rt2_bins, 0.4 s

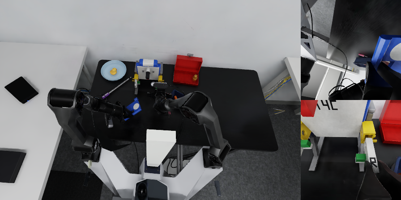R 380 -32 109, 81 -1 -59, -1 -100 0, 13. L 204 129 119, 9 -74 -67, 90 35 -26, 14. Camera -150 14 988, 46 1 -89, 5 -100 2

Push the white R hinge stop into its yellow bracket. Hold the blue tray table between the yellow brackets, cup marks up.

0 129 127 129 128 126 126 239 128 128 128 128 128 128 255
